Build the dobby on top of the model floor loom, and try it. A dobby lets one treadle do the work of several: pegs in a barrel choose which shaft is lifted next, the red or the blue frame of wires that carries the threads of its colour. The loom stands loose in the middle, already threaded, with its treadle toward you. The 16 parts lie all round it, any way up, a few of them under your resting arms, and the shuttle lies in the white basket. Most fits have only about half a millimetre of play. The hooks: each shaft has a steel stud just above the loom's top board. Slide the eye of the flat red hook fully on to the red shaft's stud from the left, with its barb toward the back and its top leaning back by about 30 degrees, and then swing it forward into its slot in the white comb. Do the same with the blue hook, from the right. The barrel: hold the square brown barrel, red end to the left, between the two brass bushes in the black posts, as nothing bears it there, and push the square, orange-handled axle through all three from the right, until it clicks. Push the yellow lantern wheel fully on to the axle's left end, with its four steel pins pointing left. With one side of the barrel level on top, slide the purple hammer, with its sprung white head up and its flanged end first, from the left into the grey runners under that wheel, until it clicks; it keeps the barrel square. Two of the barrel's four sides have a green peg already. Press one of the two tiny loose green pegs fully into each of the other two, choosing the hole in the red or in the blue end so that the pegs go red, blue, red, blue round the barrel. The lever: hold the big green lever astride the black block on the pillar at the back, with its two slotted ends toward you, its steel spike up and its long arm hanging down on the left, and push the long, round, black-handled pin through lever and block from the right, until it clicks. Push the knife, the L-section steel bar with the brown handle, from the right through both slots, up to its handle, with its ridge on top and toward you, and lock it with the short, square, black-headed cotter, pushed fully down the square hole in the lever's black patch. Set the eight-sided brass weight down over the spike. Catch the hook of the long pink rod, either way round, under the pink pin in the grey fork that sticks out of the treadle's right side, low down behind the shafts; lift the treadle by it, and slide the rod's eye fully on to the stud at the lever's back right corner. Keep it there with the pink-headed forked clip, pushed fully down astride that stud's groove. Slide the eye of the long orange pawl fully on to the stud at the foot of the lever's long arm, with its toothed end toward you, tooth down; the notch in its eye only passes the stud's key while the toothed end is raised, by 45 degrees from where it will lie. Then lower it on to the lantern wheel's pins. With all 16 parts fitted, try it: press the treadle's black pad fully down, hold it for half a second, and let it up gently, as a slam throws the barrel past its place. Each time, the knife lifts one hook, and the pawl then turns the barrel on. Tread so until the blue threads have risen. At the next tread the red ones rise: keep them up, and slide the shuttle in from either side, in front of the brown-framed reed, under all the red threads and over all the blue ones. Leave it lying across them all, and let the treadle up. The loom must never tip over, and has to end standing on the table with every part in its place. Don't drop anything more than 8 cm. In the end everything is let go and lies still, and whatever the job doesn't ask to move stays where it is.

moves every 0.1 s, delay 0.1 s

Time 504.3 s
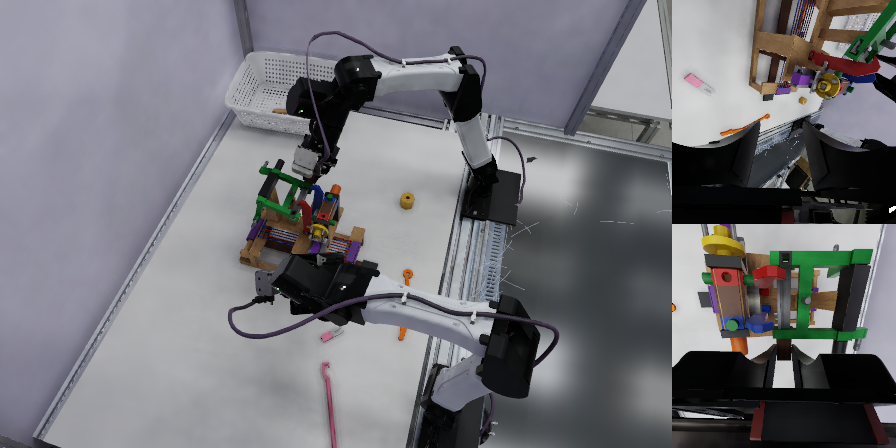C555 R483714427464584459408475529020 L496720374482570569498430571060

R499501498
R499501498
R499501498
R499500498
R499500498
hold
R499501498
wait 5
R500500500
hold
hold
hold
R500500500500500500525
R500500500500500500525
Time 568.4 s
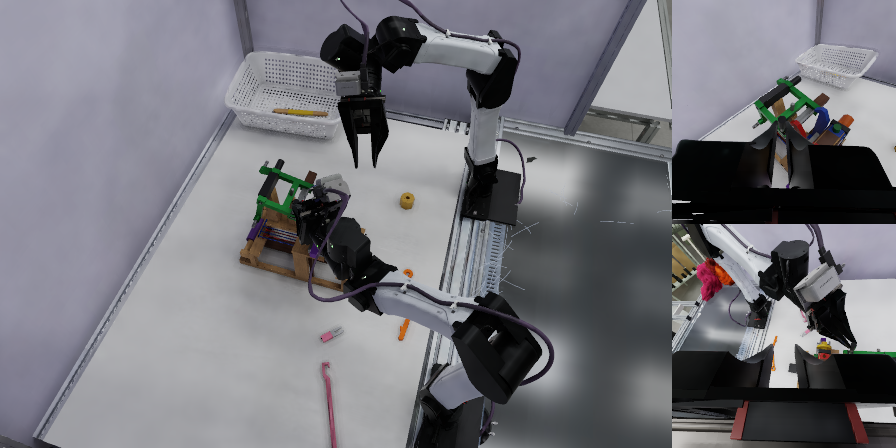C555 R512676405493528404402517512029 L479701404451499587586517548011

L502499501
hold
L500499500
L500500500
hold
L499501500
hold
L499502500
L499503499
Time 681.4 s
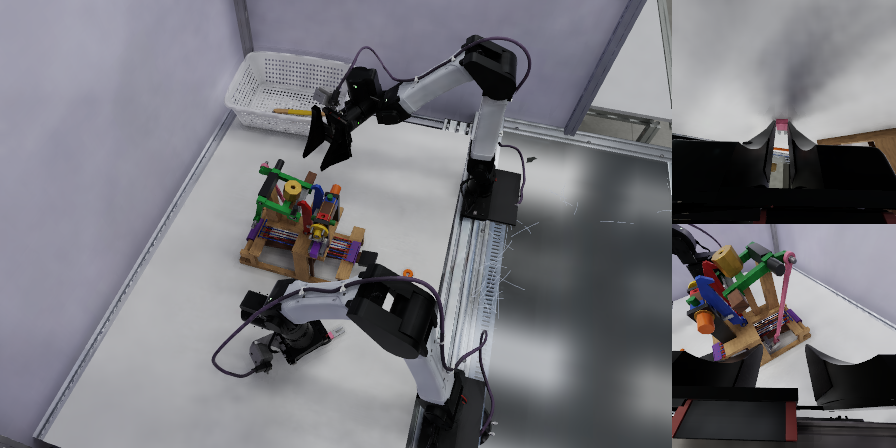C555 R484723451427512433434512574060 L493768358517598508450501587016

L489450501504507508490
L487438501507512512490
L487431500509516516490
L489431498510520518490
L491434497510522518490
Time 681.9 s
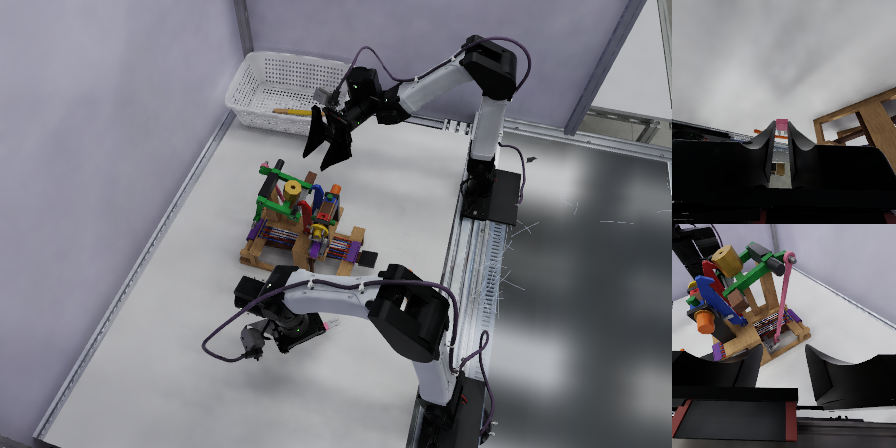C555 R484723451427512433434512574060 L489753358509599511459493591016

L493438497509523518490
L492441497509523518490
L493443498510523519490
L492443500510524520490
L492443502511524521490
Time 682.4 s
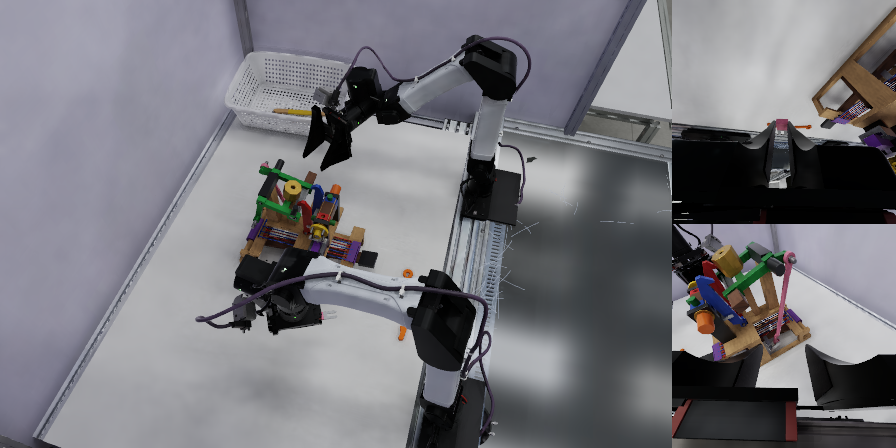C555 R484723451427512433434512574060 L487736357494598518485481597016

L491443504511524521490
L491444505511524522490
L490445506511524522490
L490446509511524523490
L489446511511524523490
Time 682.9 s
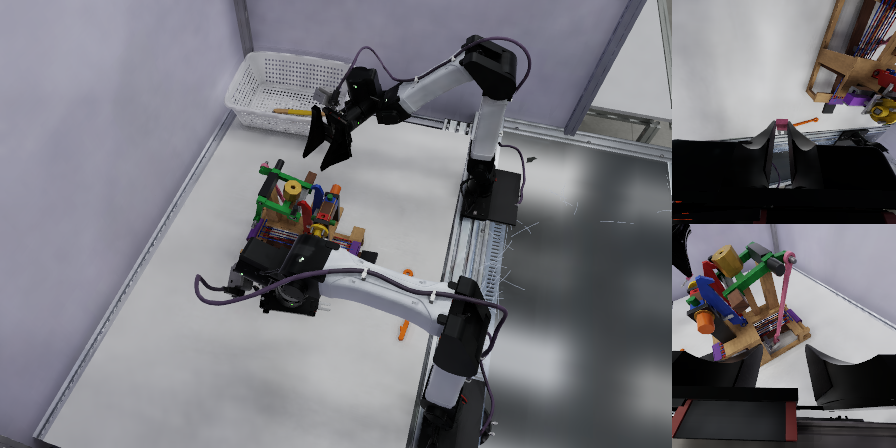C555 R484723451427512433434512574060 L484721358482594530515473595016

L489447514512525524490
L488447516512525524490
L487447519512525524490
L486446522513525525490
L485448526513525525490
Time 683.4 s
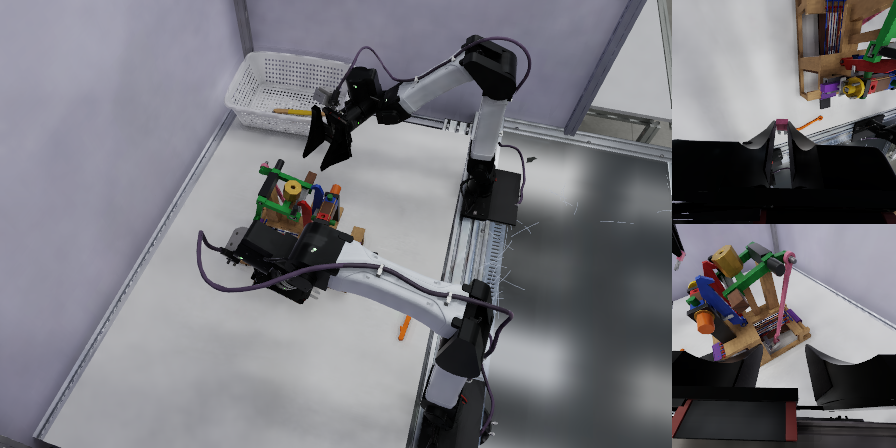C555 R484723451427512433434512574060 L480708362473586544544471585016

L484452529513526524490
L481455534514526524490
L478457538514526524490
L477459542515527524490
L478459545515527525490
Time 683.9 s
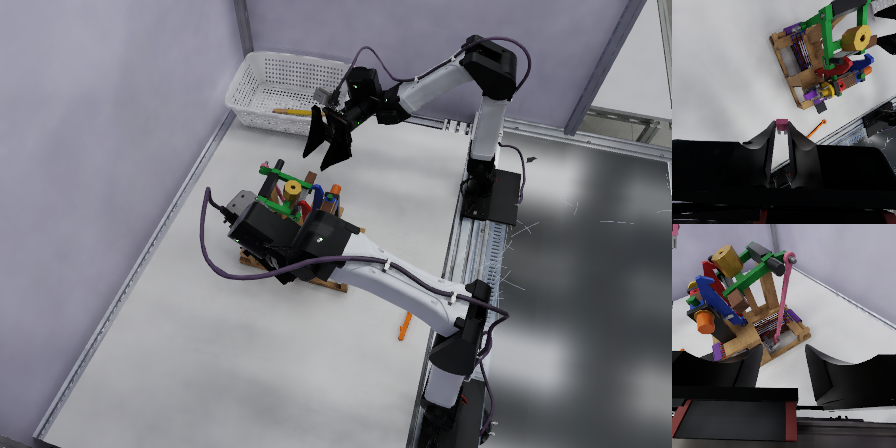C555 R484723451427512433434512574060 L475697369469574559568474568016

L478459548516527525490
L480459550517527525490
L481460553518528525490
L482461554518528525490
L484463556519528524490
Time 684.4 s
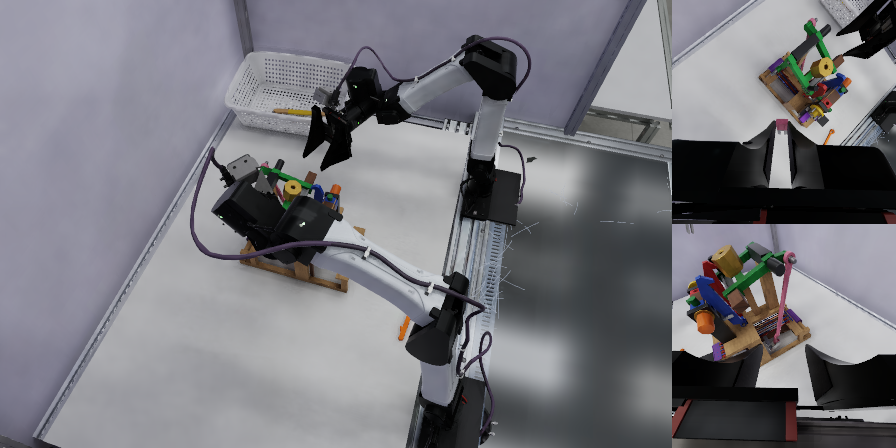C555 R484723451427512433434512574060 L468691383475561575588482545016

L486464557519528524490
L490467558520528524490
L492468559520528523490
L497470544517522519490
L498470544518522519490
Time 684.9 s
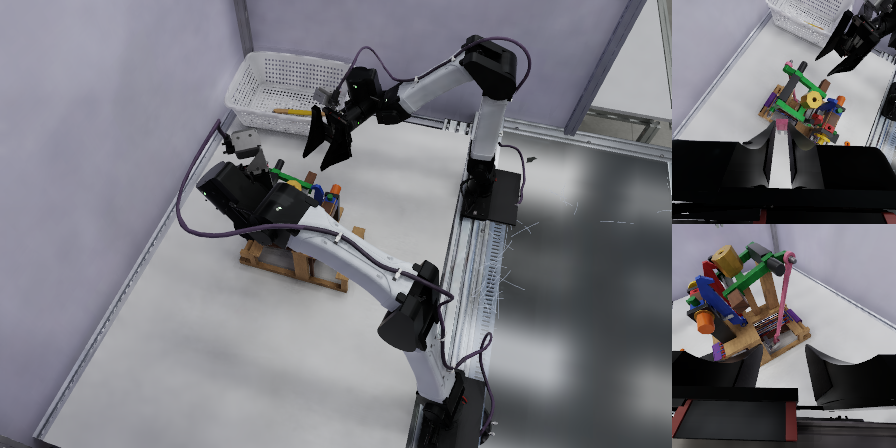C555 R484723451427512433434512574060 L462689401488547588598492518016

L502472545518522519490
L502471539517520518490
L505476544517521518490
L507480545518522517490
L506478538517519516490
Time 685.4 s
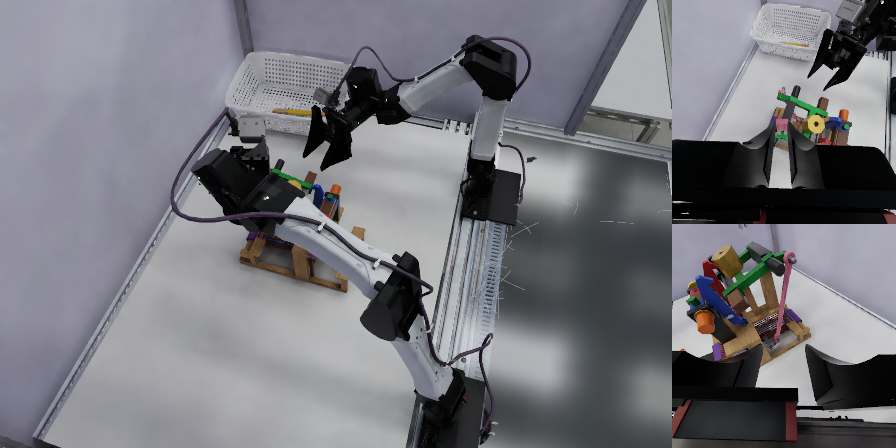C555 R484723451427512433434512574060 L461689415501536593600501499016

L509481541517521516490
L510482539517520516490
L511481537517520516490
L512486531515517514490
L510487524514515513490
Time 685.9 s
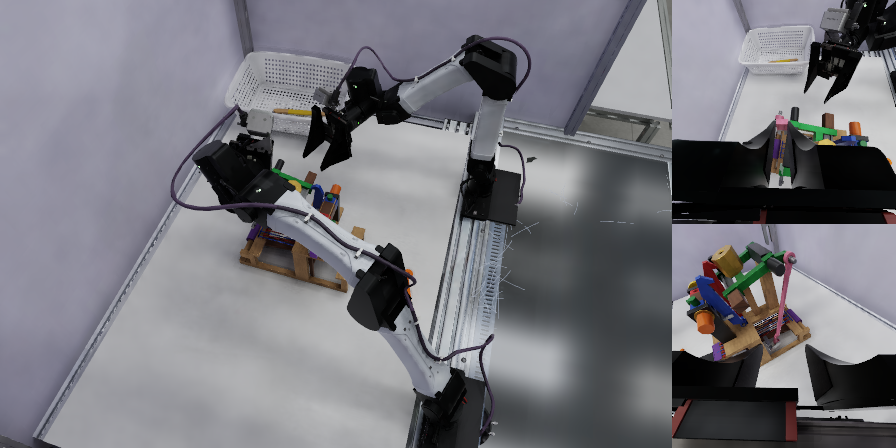C555 R484723451427512433434512574060 L462693428515527595598510481016

L508487518513512512490
L506489514512511510490
L506492511509509508490
L505492509508508507490
L504494507507506506490
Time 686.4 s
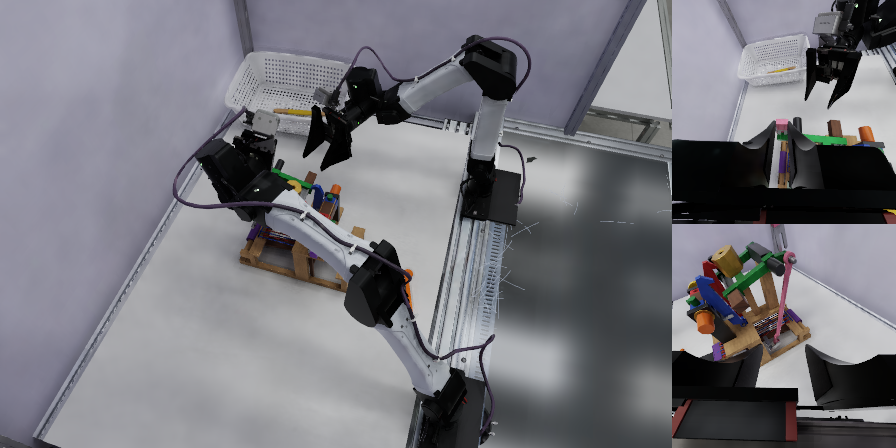C555 R484723451427512433434512574060 L463694433521521595595517475016

L504496506507506506490
L503498506506506505490
L503499504505504504490
L502499503503503504490
L502498502503502504490
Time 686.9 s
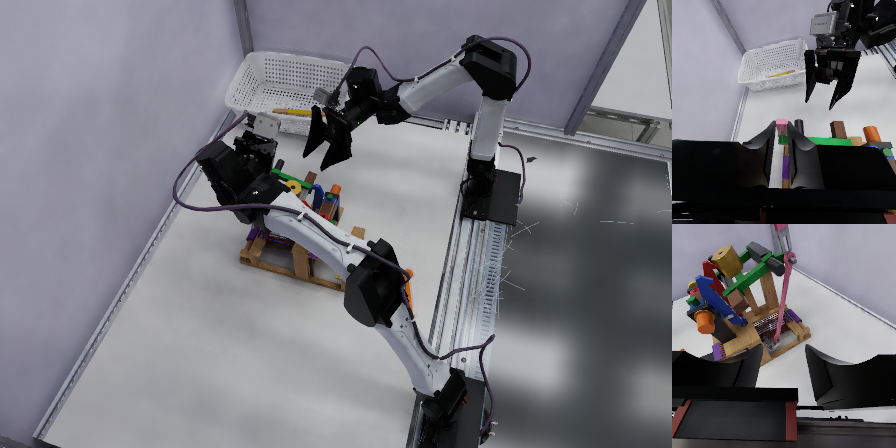C555 R484723451427512433434512574060 L463695434525518595594521472016

L502498501501501503490
L501499501
hold
hold
L501498501
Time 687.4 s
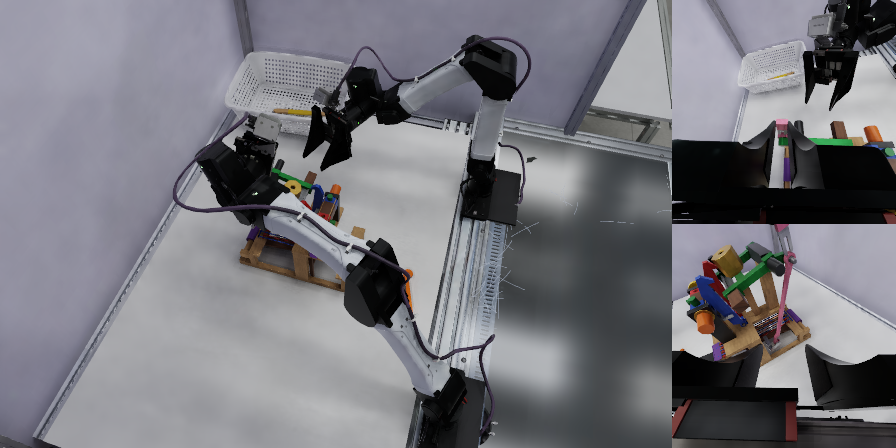C555 R484723451427512433434512574060 L463695434526517595593522471016

hold
hold
hold
L500498499
L499498499
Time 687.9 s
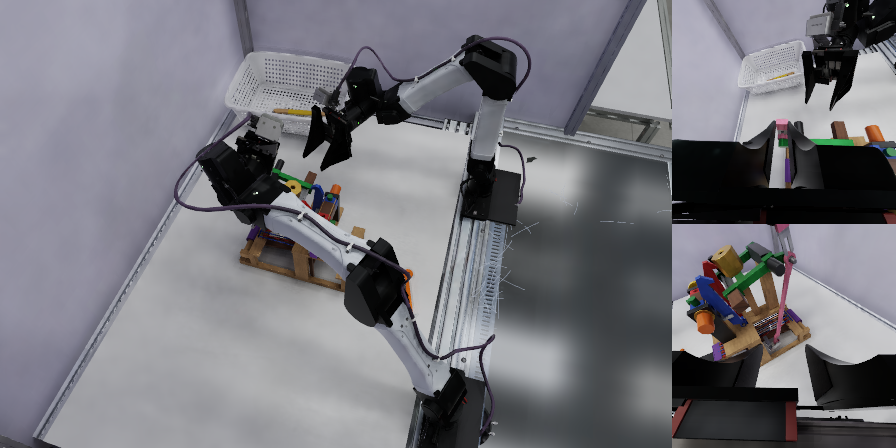C555 R484723451427512433434512574060 L464695435526517595592524470016

L499498499
L499498499
L500498499
hold
L499498499
hold
L500498499
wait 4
L501499501
L502499502
L502500502
L501500502501501500490
L501501502
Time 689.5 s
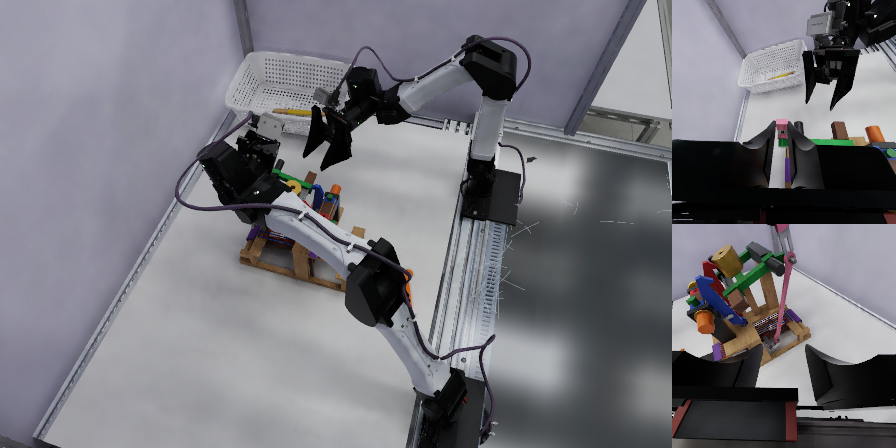C555 R484723451427512433434512574060 L464695435525518595593524471016

L501501503
L501501503
L501501503
L501501503
L501501502
L501501502
L501501502
L501501502
hold
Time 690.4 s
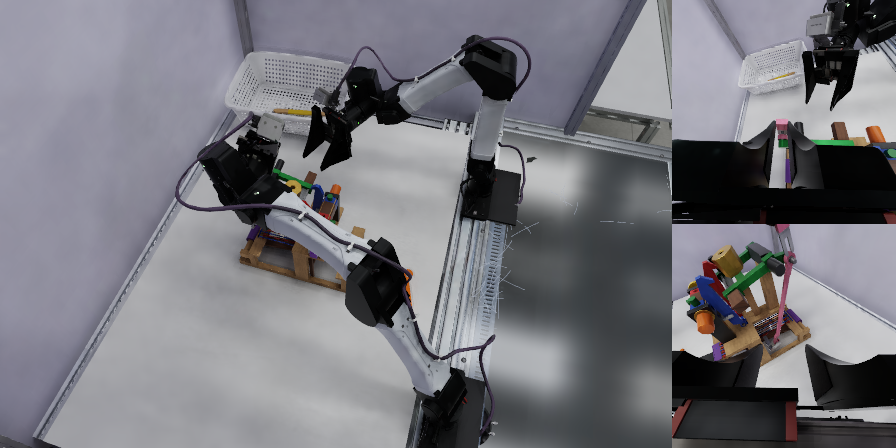C555 R484723451427512433434512574060 L464695435526517595592525471016

hold
L500498501
L501497501
L501497501
L501497501
L501497501
L501497501
L501497501
L501497501
hold
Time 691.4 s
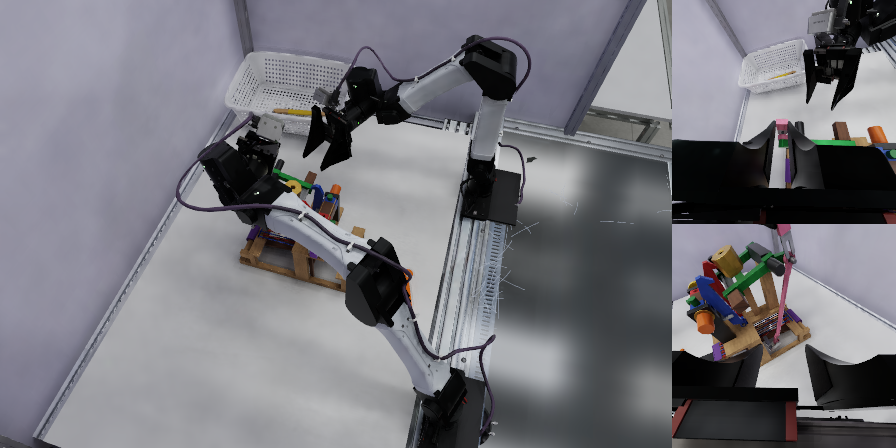C555 R484723451427512433434512574060 L463696435525517595593525471016

hold
L501502500
L501503500
hold
hold
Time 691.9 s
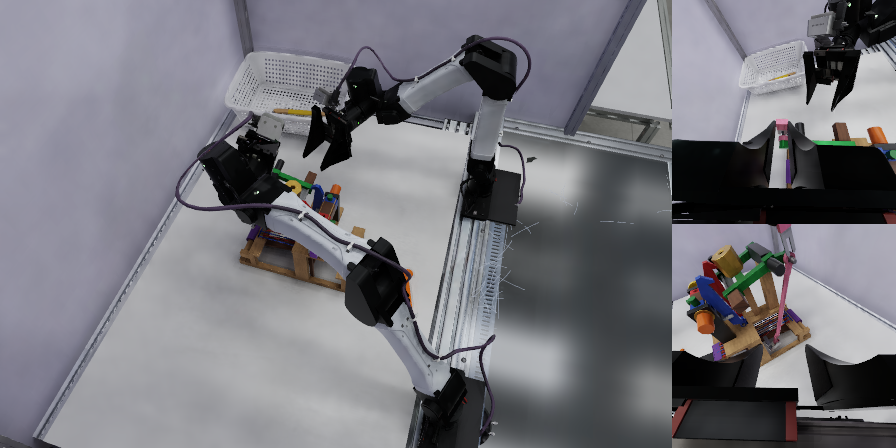C555 R484723451427512433434512574060 L464695435525517595592525471016

hold
hold
hold
hold
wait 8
L500500500
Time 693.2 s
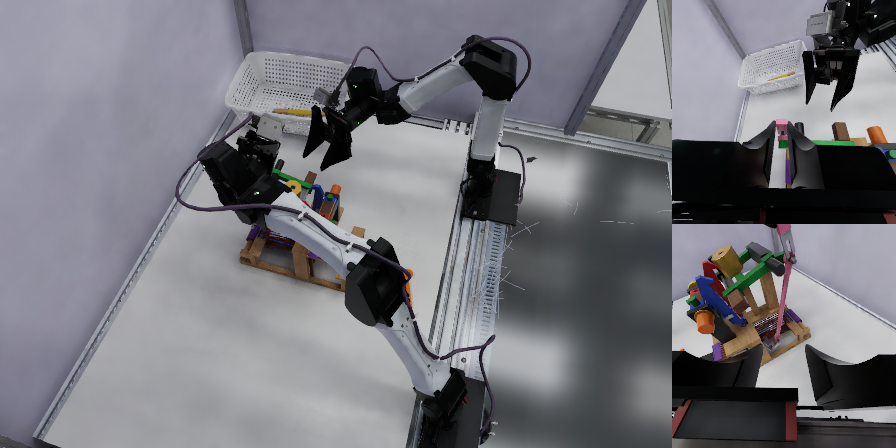C555 R484723451427512433434512574060 L464696435526517595592525471016

L499500500
L499501500
hold
L499502500
L498502499
L498502499
L498501499
L498501499
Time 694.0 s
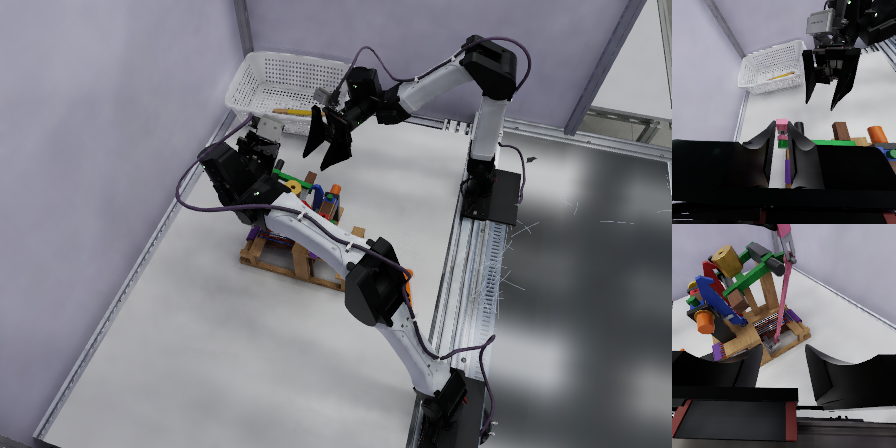C555 R484723451427512433434512574060 L464696436526517595592524471016

L498502499
L498502499
L498502499
L498501499
L499501499
L499502500
L499502500
L499503499
L500503500
L501503501
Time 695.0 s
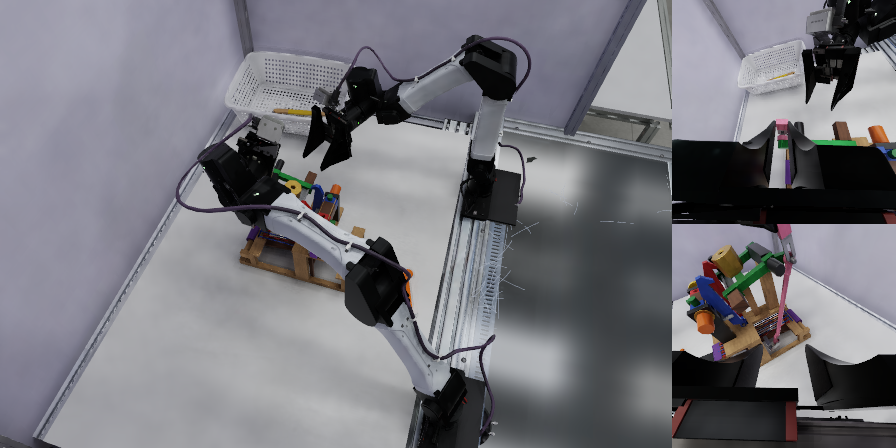C555 R484723451427512433434512574060 L464697436526516595592525470016

L501503501
L500503501
L499503501
L499503501
L499503501
L498503501
L497503500
L496504499
L496504499
L496504499
L497504500
L497505500
L497505500
L497506500
L497506500
L498506500
L498506500
L498506500
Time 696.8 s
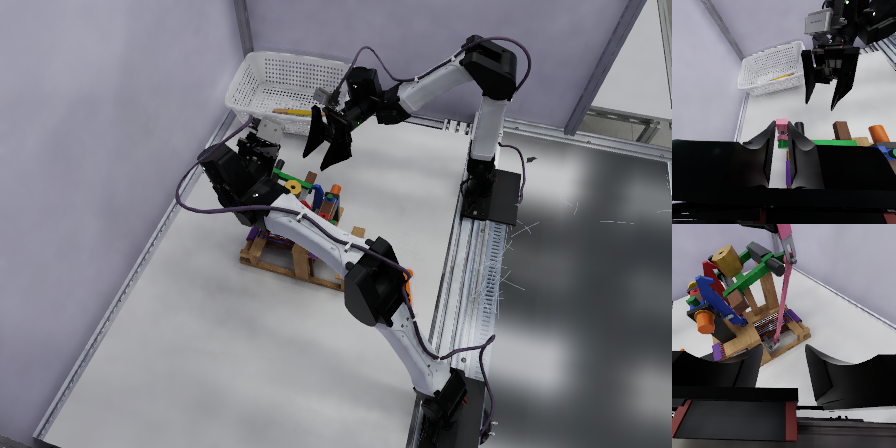C555 R484723451427512433434512574060 L464697436527516595592525470016

L498505500
hold
L501497500
L501496500
L501496500
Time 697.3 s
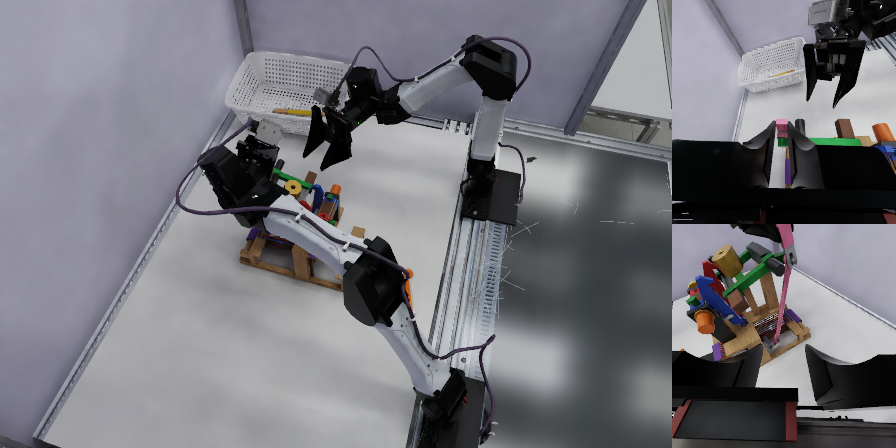C555 R484723451427512433434512574060 L463699436526517595592524470016

L501497500
L501497500
L501497500
L501497499
L501497499
L501497500
L501497500
L501497500
L501497499
L501497500
L501497500
L501497500
L501497499
L501497500
L501497500
L501497500
L500497499
L500497499
L500498500
L500500500
hold
L500502500
L500503500
L499503500
L499504500
L499505500
L499505500
L498506500
L498507501
L498507501
L498508501
L498509501
L498510501
L498510501
L497511501
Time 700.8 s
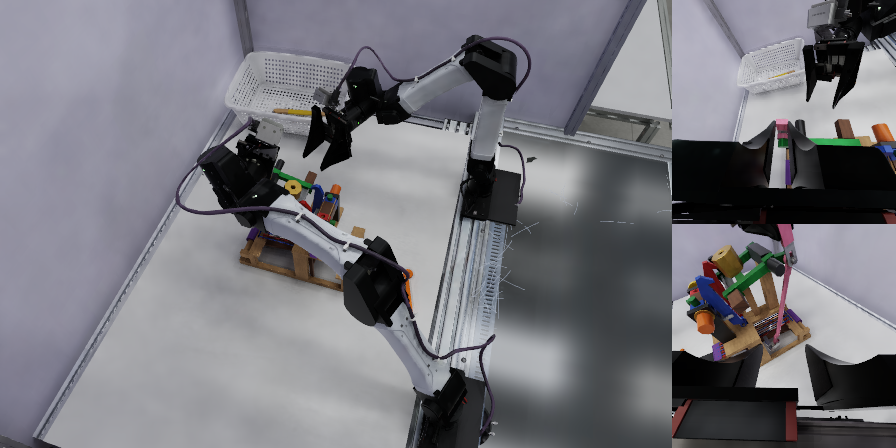C555 R484723451427512433434512574060 L463699436526517595592525470016

L497511500
L497511501
L497512501
L497512501
L497512501
L497512500
L497511501
L497511501
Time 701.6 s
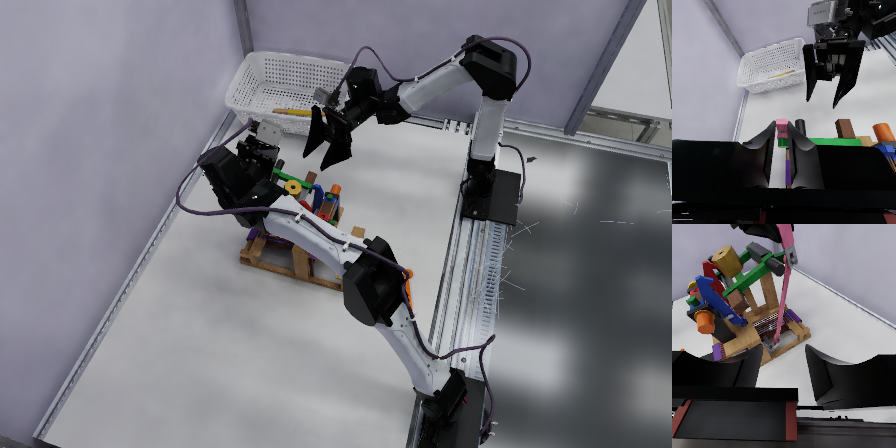C555 R484723451427512433434512574060 L463700436526517595592525470016

L498508500
L498506500
L498504500
L499503500
L499503500
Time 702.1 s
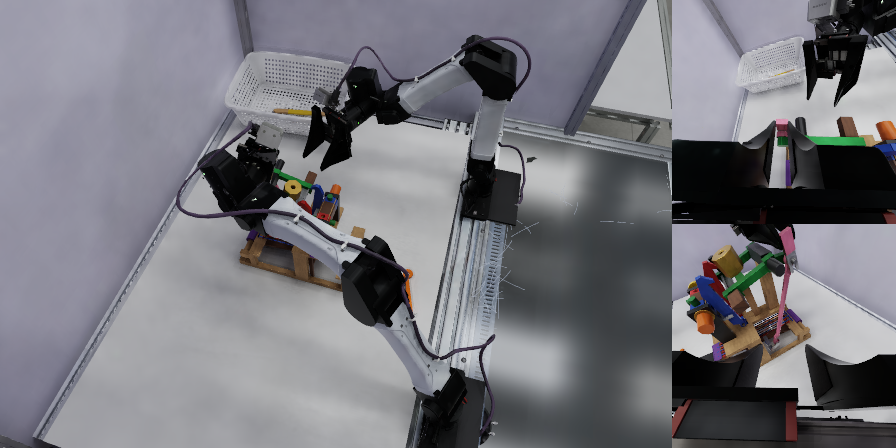C555 R484723451427512433434512574060 L463701436527516595592525470016

L499503500
L499503500
L499503500
L499503500
L499503500
L499503500
L499503500
L499502500
L500500500500500500490
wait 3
L500500500500500500525
L500500500500500500525
L500500500500500500523
L500497500
L500492496
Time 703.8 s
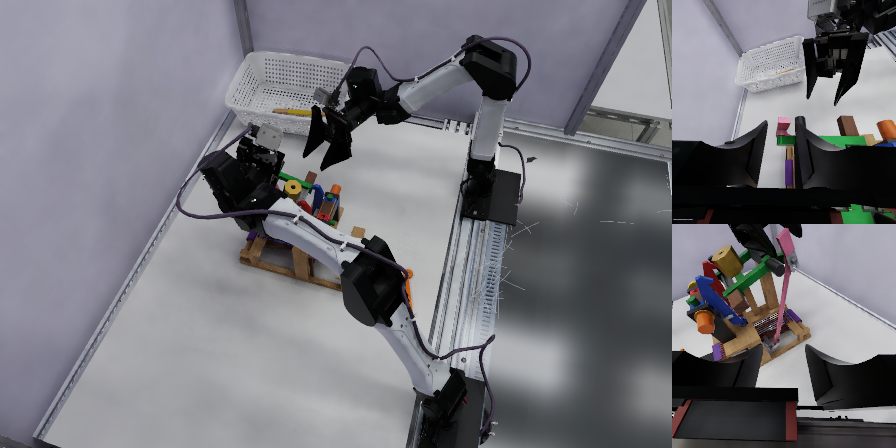C555 R484723451427512433434512574060 L463702436527516595592525470039

L501487492
L501482488
L501477484
L501478485
L502478487
L504479491
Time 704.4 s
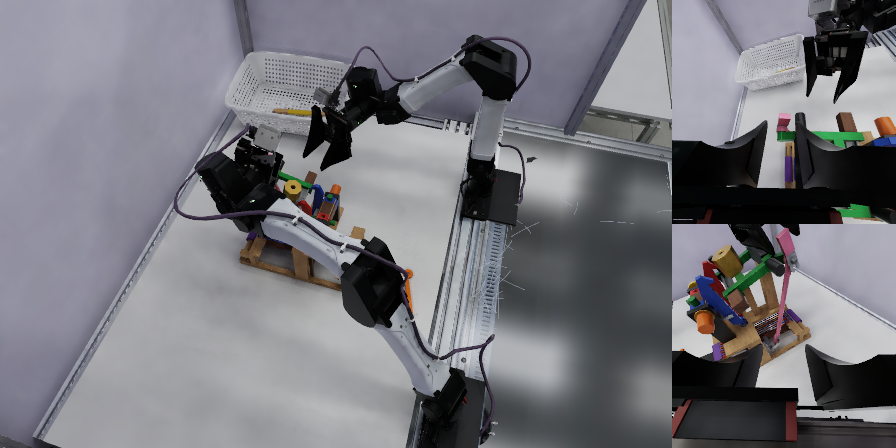C555 R484723451427512433434512574060 L462702434526517595592524470039

L505479492
L505479492
L505479493
L504479493
L504479495503501502500
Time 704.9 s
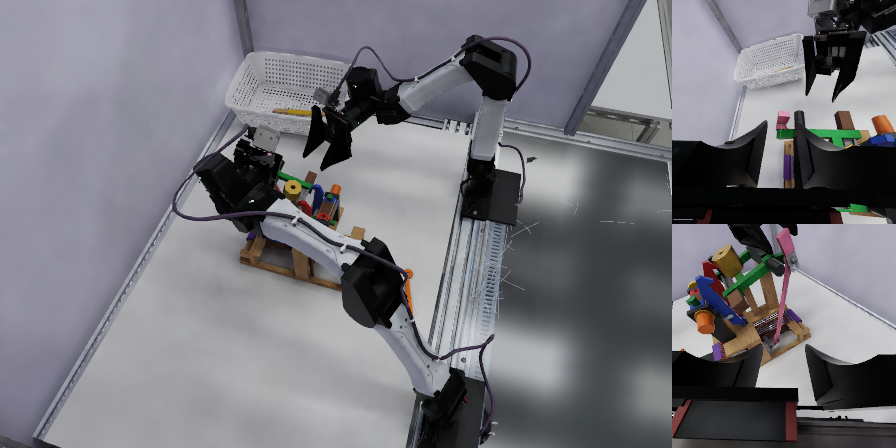C555 R484723451427512433434512574060 L462702433527518595593522470039

L504481497503501503500
L504485499503501503500
L503493501
L501500502
L499505503
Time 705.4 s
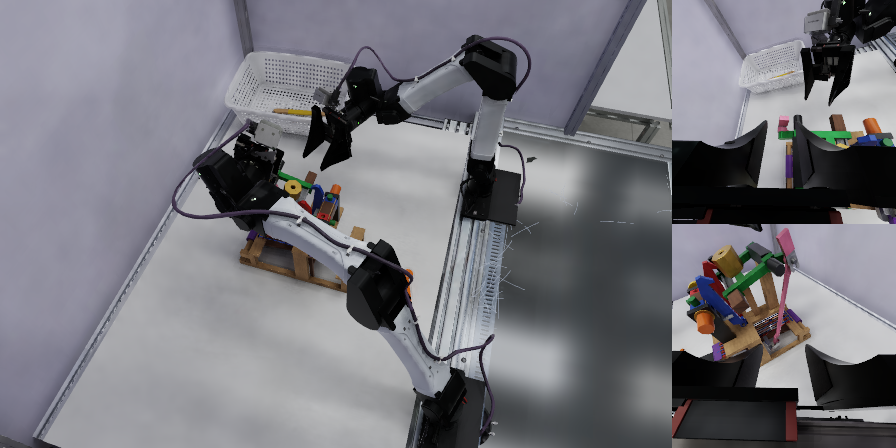C555 R484723451427512433434512574060 L463695431526516595592526470039

L499506503
L499506503
L499507502
L500508502
L500508502
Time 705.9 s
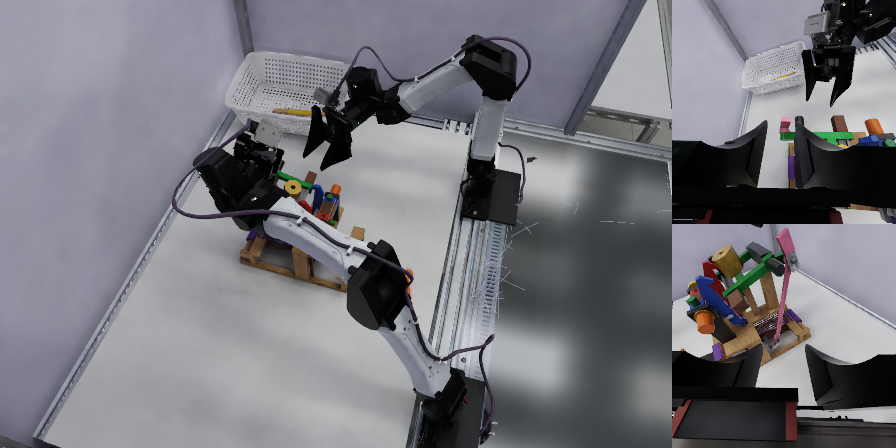C555 R484723451427512433434512574060 L463694432526515595592527470039

L500508502
L500506501
L499505501
L499505500
L499504500
L499504500
L499504501
L501493492498500499500
L503482484
L515476479494499500500
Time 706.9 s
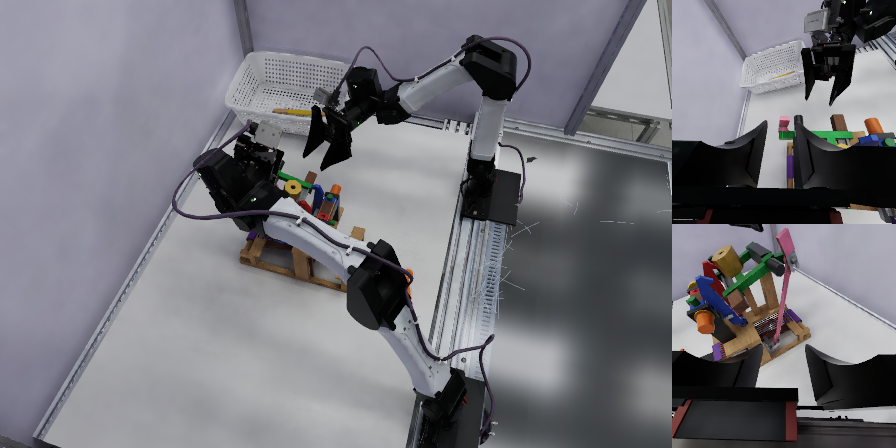C555 R484723451427512433434512574060 L463695431527516595592525470039

L526472476492498502500
L529476476491498503500
L538479476489497504500
L544482478487497506500
L551489480485498506500
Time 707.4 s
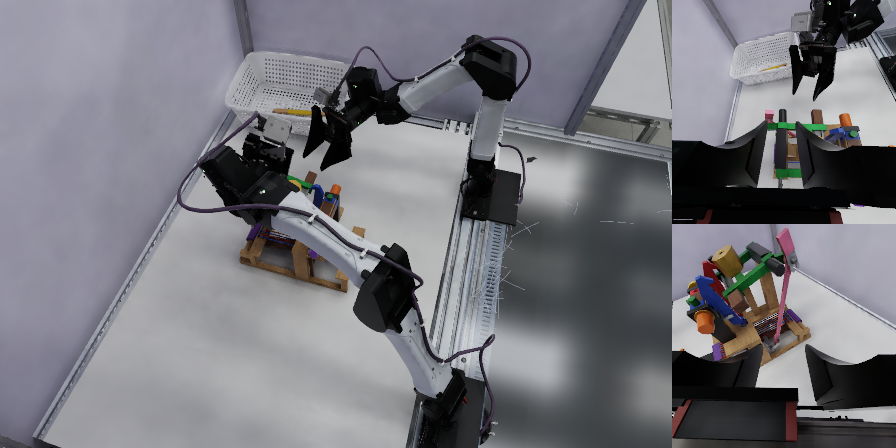C555 R484723451427512433434512574060 L470692425525526593593519470039

L540495486488499504500
L536505485486498503500
L532513483484497502500
L538519480482497502500
L543516479482498503500
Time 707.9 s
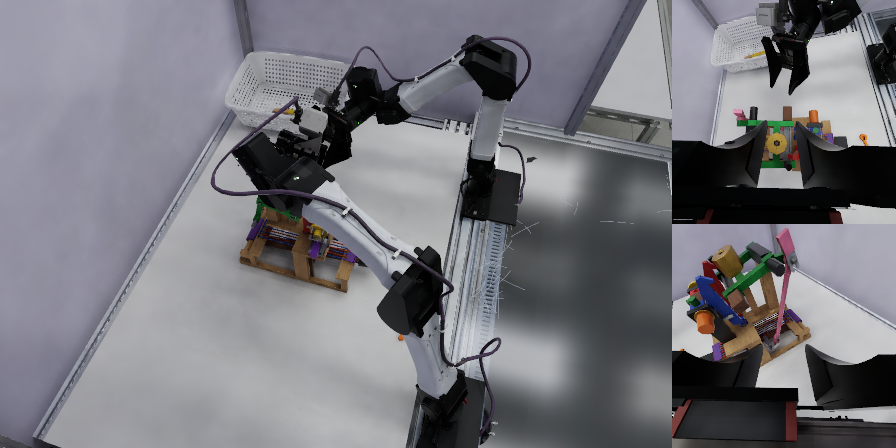C555 R484723451427512433434512574060 L485693421524541588594515468039

L545513477483499504500
L541512477483499504500
L537516475482498504500
L535520475482497503500
L535524473481497503500
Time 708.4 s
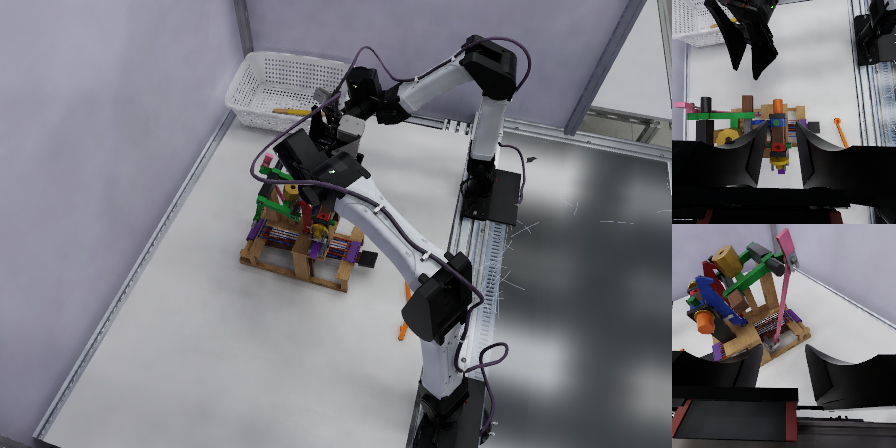C555 R484723451427512433434512574060 L502700415524559577593508465039

L524514479486497502500
L522513479487496503500
L522515478487495503500
L529522474484495503500
L523512480489496503500
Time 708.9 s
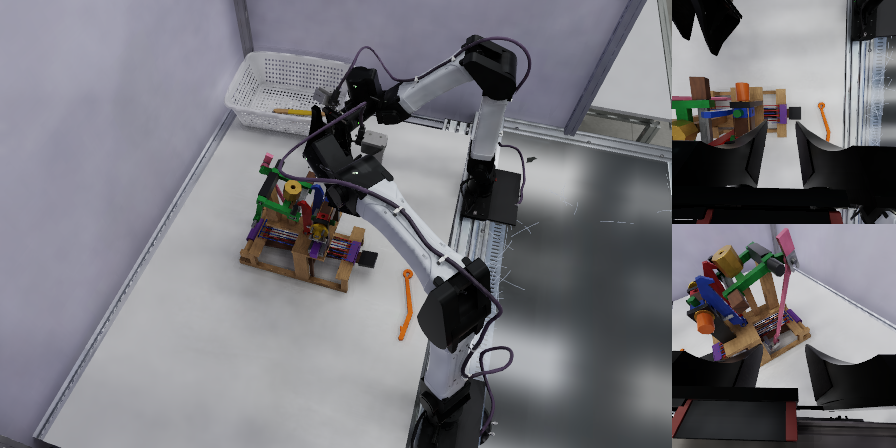C555 R484723451427512433434512574060 L513710408523574564594501466039

L520513480489495504500
L518517479489493504500
L523524476486493504500
L517515484491495504500
L514515486492493505500
